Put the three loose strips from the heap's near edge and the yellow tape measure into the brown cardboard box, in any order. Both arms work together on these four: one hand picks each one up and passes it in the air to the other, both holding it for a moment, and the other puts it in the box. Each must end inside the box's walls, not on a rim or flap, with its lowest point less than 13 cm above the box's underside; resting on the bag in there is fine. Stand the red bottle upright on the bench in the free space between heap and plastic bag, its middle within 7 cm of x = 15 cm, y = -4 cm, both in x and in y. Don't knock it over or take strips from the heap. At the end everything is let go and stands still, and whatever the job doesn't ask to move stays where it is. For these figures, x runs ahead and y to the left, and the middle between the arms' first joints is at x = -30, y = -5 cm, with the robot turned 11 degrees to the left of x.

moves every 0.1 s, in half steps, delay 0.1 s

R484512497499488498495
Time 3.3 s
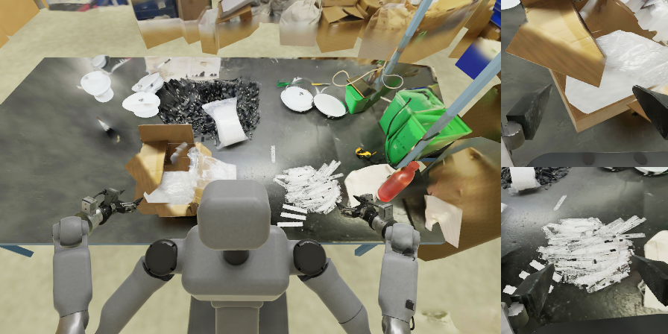C559 R603762369468560574593504537089e598722228 L381761375531558575592500461088e381728233

R469524492498478494500
R448544487495462491488e536450523
R432558483491450488490e550446537
R423572477489444487484
R420568479491442488488
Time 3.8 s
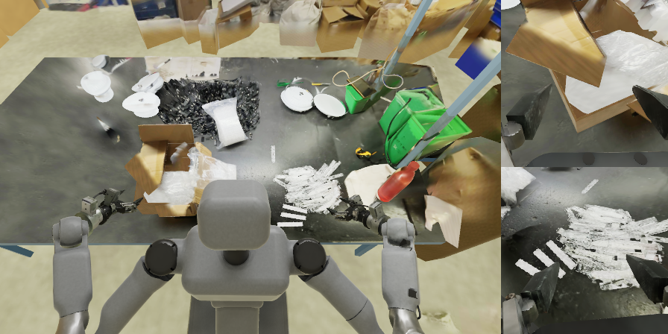C559 R591771366452565559577498564076e605715233 L381761375531558575592500461088e381728233

R418566479491442488483
R418566479491442486488
R418568479491440486484
R416566480491440486489
R420564481491444488484
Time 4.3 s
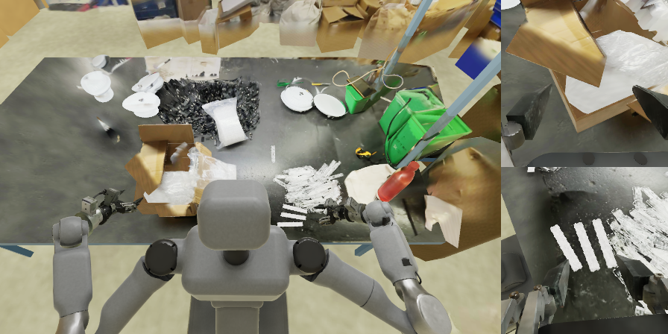C559 R572787360439575525535497594053e620710253 L381761375531558575592500461088e381728233

R422560480491446488489
R440546482493458492489
R455532487494468496494
R480518492497484497500
R495506498
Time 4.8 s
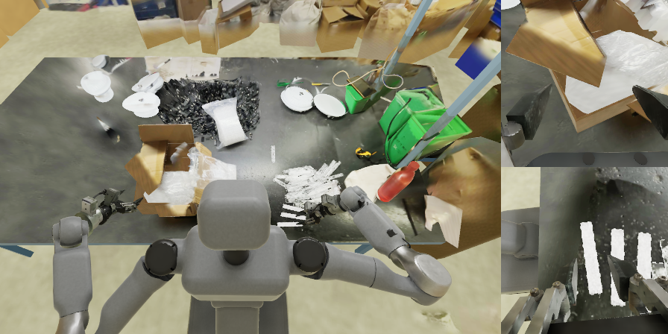C559 R557799357441580499498500600037e629708276 L381761375531558575592500461088e381728233

hold
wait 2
R487522500
R475542501
R470554494
R471554492498496501500
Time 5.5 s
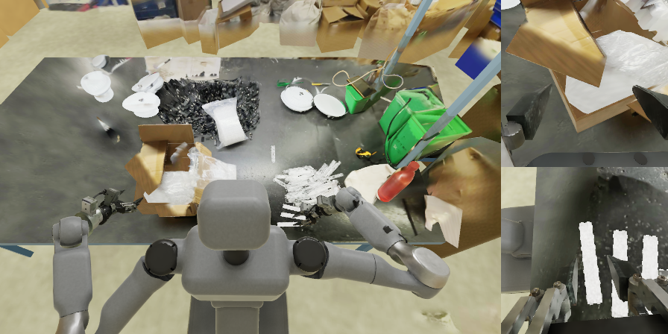C559 R554804357441581499498500600037e630707281 L381761375531558575592500461088e381728233

R483542494
R493530494
R499516498499500498474
R499506498499500498474
R501504497499500498481
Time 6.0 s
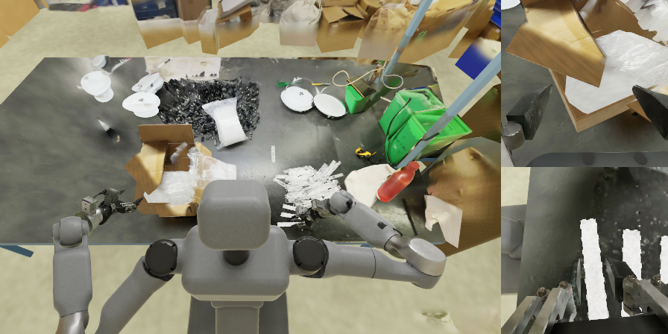C559 R551811357441581497496500600024e631707287 L381761375531558575592500461088e381728233

R499502498498500501494
R499502498498500501494
R501502497500500500494
R501502497500500500504
hold
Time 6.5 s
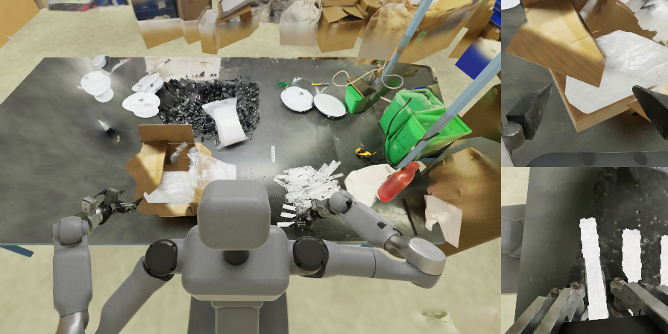C559 R551811357441581497496500600018e631707287 L381761375531558575592500461088e381728233

R497488497 L522494513
R493474498 L542490527502502499500
R478452510 L582480548506506498500e469476525
R468436523503500503500 L602474562507506497500e454468536
R450436542505500509500 L623476565504510499500
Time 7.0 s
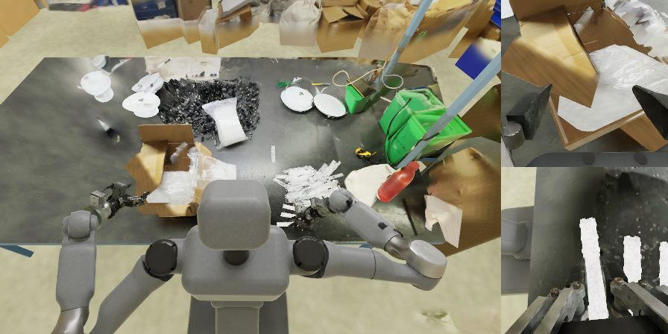C559 R549806356441581496497503600018e631707287 L390757383532555577592500461088e377726237

R439442559506500511500 L623476567503508497500
R435448567506498511500 L630474567507514497500e432474587
R436450569508500510500 L631480560507518497500e430452599
R438454568506500511500 L634496546504528499492
R437452566506500511500 L639504536504538499492
